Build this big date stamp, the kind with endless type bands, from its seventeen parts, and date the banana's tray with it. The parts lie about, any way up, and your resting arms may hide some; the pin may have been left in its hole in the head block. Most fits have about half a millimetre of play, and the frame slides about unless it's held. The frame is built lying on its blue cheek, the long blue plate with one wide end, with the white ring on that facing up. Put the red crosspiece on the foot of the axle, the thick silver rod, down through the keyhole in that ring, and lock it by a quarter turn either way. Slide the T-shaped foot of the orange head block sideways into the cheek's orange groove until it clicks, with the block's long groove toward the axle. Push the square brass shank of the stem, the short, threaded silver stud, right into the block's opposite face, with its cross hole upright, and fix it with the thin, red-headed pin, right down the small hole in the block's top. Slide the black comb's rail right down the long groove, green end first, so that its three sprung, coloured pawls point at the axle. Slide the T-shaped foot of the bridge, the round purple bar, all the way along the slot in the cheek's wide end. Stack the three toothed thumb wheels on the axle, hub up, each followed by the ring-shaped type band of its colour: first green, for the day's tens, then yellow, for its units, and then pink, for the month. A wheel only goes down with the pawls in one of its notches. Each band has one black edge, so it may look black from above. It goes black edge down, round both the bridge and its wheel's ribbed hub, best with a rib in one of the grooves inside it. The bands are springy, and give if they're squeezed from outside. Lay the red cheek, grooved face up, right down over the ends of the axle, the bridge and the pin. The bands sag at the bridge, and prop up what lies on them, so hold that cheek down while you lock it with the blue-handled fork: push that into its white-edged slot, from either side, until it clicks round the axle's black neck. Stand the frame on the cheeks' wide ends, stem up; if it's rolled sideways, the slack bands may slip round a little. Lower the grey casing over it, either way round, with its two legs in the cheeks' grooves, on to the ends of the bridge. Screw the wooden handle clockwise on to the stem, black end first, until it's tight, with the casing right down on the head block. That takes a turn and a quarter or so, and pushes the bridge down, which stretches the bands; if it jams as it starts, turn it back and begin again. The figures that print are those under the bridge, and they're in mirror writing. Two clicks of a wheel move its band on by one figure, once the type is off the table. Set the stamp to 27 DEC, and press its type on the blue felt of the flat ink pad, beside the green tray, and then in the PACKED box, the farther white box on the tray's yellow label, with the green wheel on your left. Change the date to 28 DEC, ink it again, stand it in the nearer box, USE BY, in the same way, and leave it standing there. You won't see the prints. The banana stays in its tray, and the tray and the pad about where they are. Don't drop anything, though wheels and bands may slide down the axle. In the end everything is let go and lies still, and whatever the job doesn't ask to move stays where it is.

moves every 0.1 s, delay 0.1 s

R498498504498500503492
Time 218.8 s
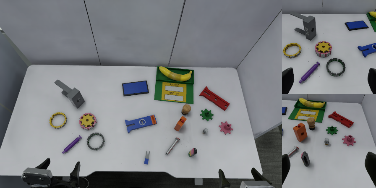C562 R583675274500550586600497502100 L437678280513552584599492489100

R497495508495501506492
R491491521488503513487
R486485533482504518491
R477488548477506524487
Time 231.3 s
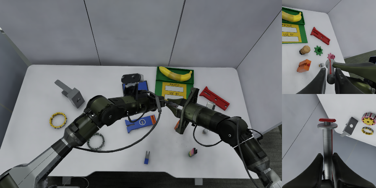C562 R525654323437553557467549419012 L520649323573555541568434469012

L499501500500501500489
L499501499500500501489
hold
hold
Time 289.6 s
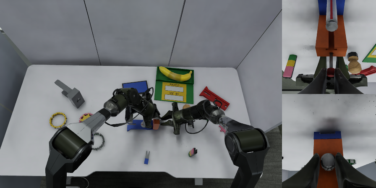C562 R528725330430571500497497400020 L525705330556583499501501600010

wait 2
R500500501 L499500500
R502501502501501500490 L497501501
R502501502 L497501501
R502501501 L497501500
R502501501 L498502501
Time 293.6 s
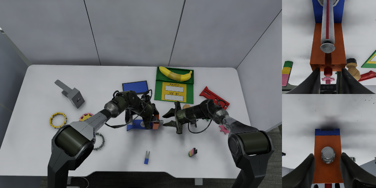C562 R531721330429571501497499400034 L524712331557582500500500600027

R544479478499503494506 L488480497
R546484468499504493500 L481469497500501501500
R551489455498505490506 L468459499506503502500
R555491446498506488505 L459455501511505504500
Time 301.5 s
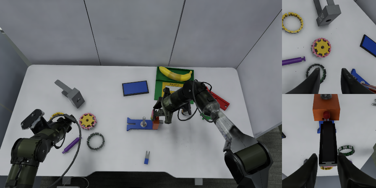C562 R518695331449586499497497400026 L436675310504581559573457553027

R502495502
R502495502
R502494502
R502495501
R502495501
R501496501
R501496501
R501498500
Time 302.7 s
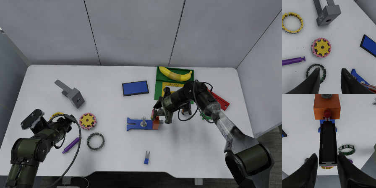C562 R518694331448586500496498400026 L436675310504581559573457553027

R500502500
R499504501
R499505501
R500506501
R500506500
R499506500
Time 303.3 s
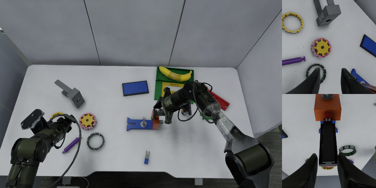C562 R518695331449586501495498400026 L436675310504581559573457553027

R500505500
R500504501
R500504499
R499504499
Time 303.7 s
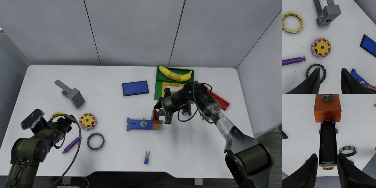C562 R519696331449586501495498400026 L436675310504581559573457553027

R498504499
R497504499
R497503500
R498503502
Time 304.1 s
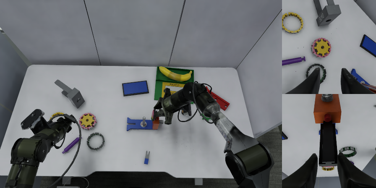C562 R519696331449586501495498400026 L436675310504581559573457553027

R499504502
R500504502
R499505501
R498507500
R498510500
R499512500
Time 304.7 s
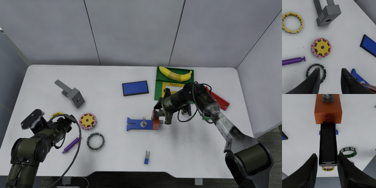C562 R519697331449586501495499400026 L436675310504581559573457553027

R499513500
R500500500500500500490
hold
hold
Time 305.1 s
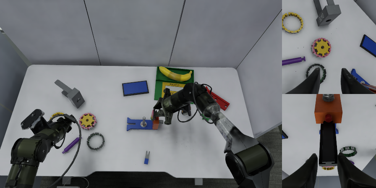C562 R518697331448585502495499400026 L436675310504581559573457553027

hold
R500501499
R499501498
R499501498
R499501498
R499502498
R498503498
R499503499
R500504500
R500505500
R500505499
R500506499
R500508500
R500511500
R500513500
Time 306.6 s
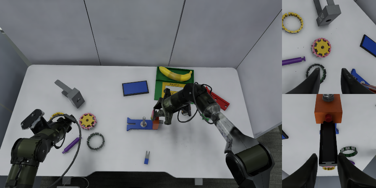C562 R518697331448585502495499400026 L436675310504581559573457553027

R501514499
R500500500500500500490
hold
hold
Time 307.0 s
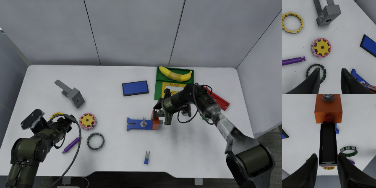C562 R518697331448585503495500400026 L436675310504581559573457553027

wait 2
R500499500
R499497499
R498497499499499499490
R497497499498499498490
R497498498498498498490
R497499496
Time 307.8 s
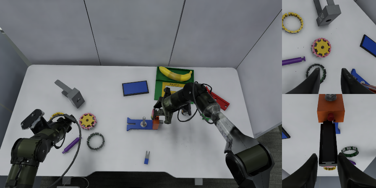C562 R518696332449586503495500400026 L436675310504581559573458553027

R498500496
R498500497
R498499498
R498500498
R498500498
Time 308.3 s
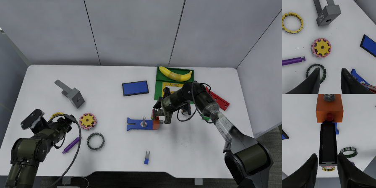C562 R518696331450586502496499400026 L436675310504581559573458553027

R499500498
R499499499
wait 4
R500501500
R500503500
R500504500
R500506500
R500507500
R500508500
R499508500
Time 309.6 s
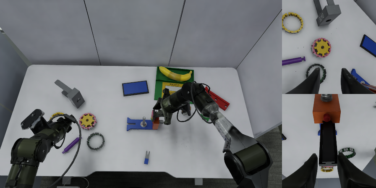C562 R518697330450587500496498400026 L436675310504581559573458553027

R500509500
R500509500
R500508499
R500508500
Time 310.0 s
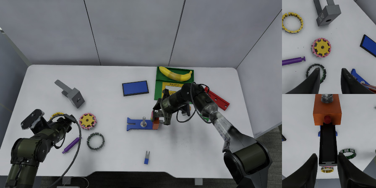C562 R518698331450587500496498400026 L436675310504581559573458553027

R500508500
R500509500
R500509499
R500509499
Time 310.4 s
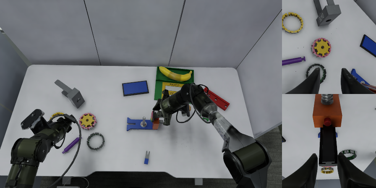C562 R518700331450587500496498400026 L436675310504581559573458553027

R500508500
R500508500
R500509499
R500509499
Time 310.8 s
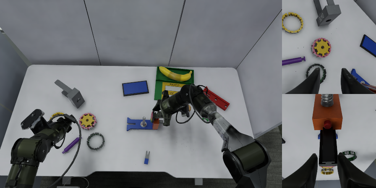C562 R518701331450587500496498400026 L436675310504581559573458553027

R500509499
R500509499
R500507499
R500508499
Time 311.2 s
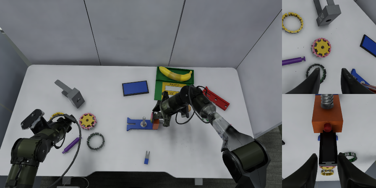C562 R518703331450587501496498400026 L436675310504581559573458553027

R500508499
R501509499
R501509499
R500509499
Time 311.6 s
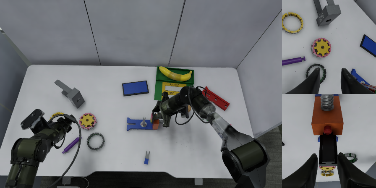C562 R518704331450587501496499400026 L436675310504581559573458553027

R500509499
R501509499
R501509499
R501509499
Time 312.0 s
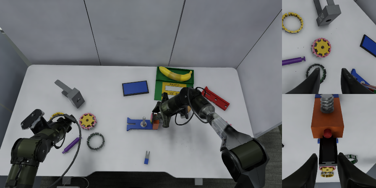C562 R518706331450587501496499400026 L436675310504581559573458553027

R501509499
R501509499
R501509499
R501509499
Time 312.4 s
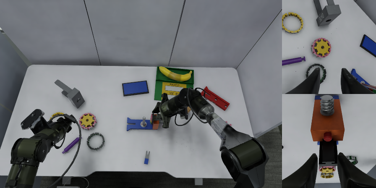C562 R518707331450587501496499400026 L436675310504581559573458553027

R501509499
R501508499
R500507500
R500508500
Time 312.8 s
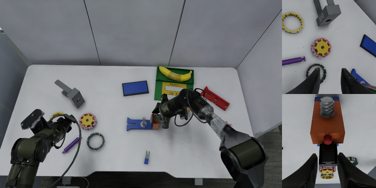C562 R518708331450587501496499400026 L436675310504581559573458553027

R500507500
R500507500
R500508500
R501508500
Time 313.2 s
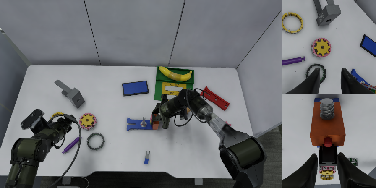C562 R518709331450587500497498400026 L436675310504581559573458553027

R501508499
R501508499
R501508499
R501508500
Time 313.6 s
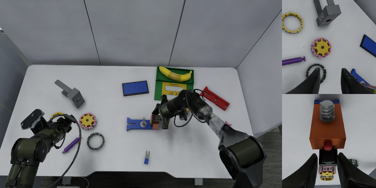C562 R518711331450587500497498400026 L436675310504581559573458553027

R501507499
R501507499
R501507499
R500507499
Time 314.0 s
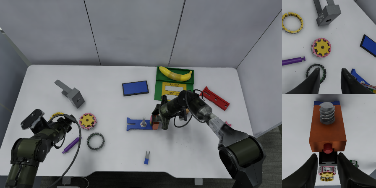C562 R518712330450587500497498400026 L436675310504581559573458553027

R500508500
R500508500
R500508500
R500508500
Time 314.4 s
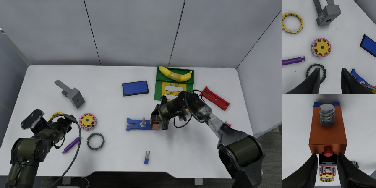C562 R518713331450587500497498400026 L436675310504581559573458553027

R501509500
R501510499
R501511499
R502511499
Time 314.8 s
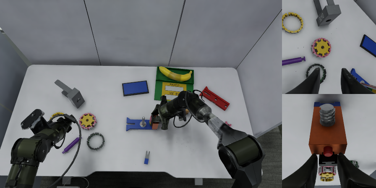C562 R517713331449586501497499400026 L436675310504581559573458553027

R503512499
R504512499
R505512498
R506512498
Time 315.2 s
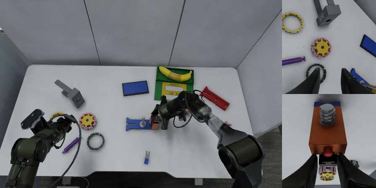C562 R517713331449586501497499400026 L436675310504581559573458553027

R506512498
R505512498
R505512497
R505513497
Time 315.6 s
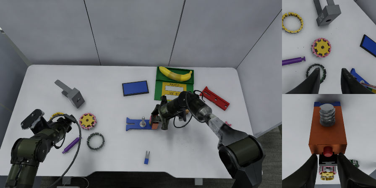C562 R517713331448586501496499400026 L436675310504581559573458553027

R505513498
R505513498
R505513497
R505514497
R505514498
R500500500500500500490
hold
hold
R501502501
R501502501
R501502501
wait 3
R500501500 L499505501498498498500
R500500500 L499511502496495496500
L496526502490488490500
R500500499 L494540502485481484500
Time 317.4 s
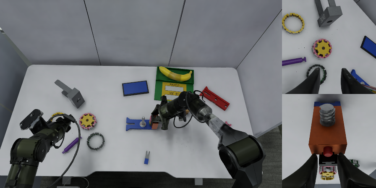C562 R517713331448585501496499400026 L435676311503581558571457556027

R500500499500500500514 L491552502481474478505
R500500500500500500514 L491556501480471475505
R500500500500500500512 L490554499481468474505
L490552497481466473500
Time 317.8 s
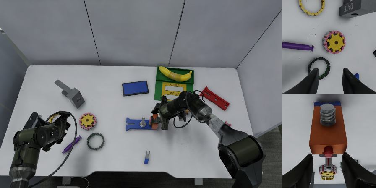C562 R517713331448585501496499400038 L432691310508591541543460581032

R503497499 L491546496484467475500
R505493500 L492540496486469477500
R512483500501500500500 L492538494487467477500
R519473500503499499500 L491538493486465477500
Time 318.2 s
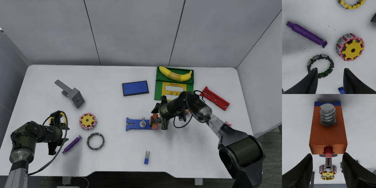C562 R518712331448585501496499400038 L429706309521594527497473596034

R534461498509495497500 L492538492486463476505
R545456497515492495500 L492537491486462476505
R558453493523488490500 L493533491487463477505
R566453489528484486500 L493530491488464478500
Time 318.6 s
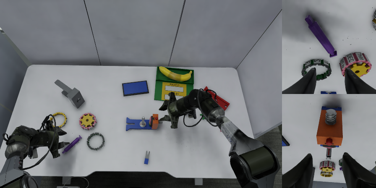C562 R527701330451587508501510400038 L426715308532592524460491591039

R573454483531482482500 L495524493490469482500
R576455479532481479500 L497520493492474484500
R577460473531482475500 L499514495494481489500
R576463469530483472500 L501510496496487492500
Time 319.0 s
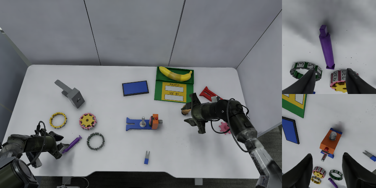C562 R550687324465589529524539411038 L423722307539588526433508573040

R572469466527484470500 L502507497497492494500
R567473465525486470500 L503505497498495496500
R555479469520489473500 L504504497498497497500
R545484473516491476500 L505503497498498497500
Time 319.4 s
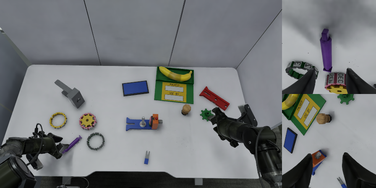C562 R575676311488585552555549433038 L422723307540587528428512568040

R531488481511494482500 L505503497498498497500
R522491487508496487500 L505503497498498497500
R512494494505498493500 L504503497498498498500
R507496498503499496500 L503502498
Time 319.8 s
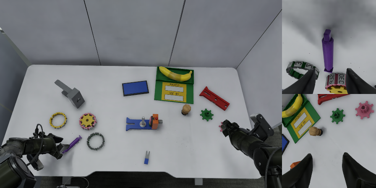C562 R582674306497581558566545440038 L423724306541587527427514567040

R504496500502499498500
R503496500
R503496500
R502496500
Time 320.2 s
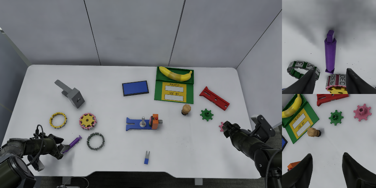C562 R583674306498581558567544441038 L423724306542587527426515566040

R502496500
R501497501
R501498501
hold
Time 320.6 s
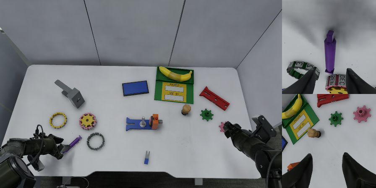C562 R583673306498581559567544441038 L423724306541587527426515566040

hold
hold
hold
L502503501501501500500
L504507503
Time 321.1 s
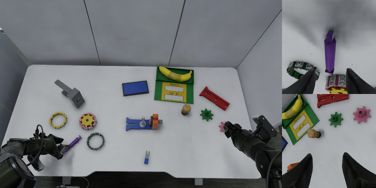C562 R583673306499581559568544441038 L423724306541587527426515566040

L507513505502501501500
L509516506502501502500
L507513505502501502500
L506512505
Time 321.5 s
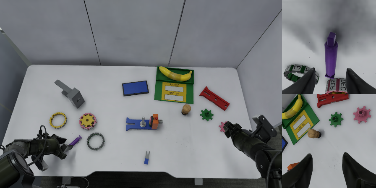C562 R583673306498581559568545441038 L425728307541587528426514565040

L505511505
L505510505
L505509504
L505508504
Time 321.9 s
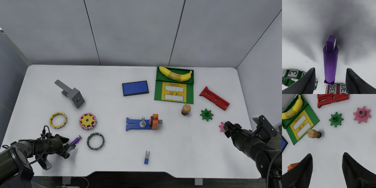C562 R583673306498580559568545441038 L427732308540587529425513565040

L504506502
L504505502
L504506502
L503505502
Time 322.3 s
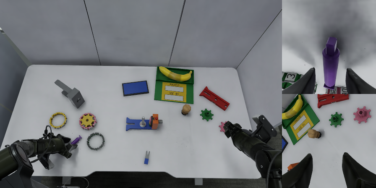C562 R583673306498580559568545441038 L428734309540587529425513565040

L502503502
L502501501501501501460
L501501500501501501460
L501501500501501500474
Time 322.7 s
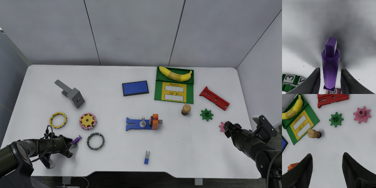C562 R583673306498580559568545441038 L428735309540587529425512565018

L501500500500502500483
L501500500500502500483
L501500500500501500483
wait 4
R497500502500497499500 L500498500
R494501505499494497500 L500495500
